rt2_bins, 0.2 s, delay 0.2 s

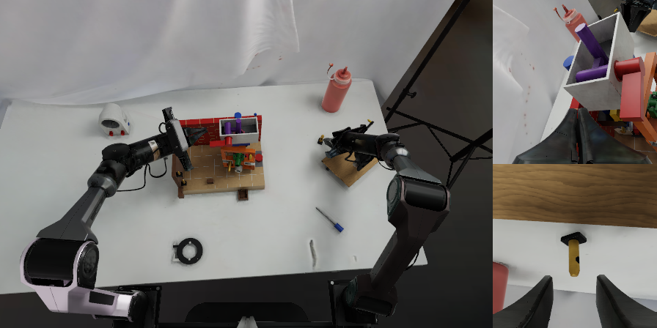R 487 -301 66, 55 42 -72, -60 80 1, 34. L 413 103 255, 54 -76 -35, -77 -29 -57, 0. Camera -7 -10 940, 42 0 -91, -3 -100 -1

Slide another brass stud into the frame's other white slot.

0 128 128 128 128 128 128 167 124 128 104 132 139 127 255
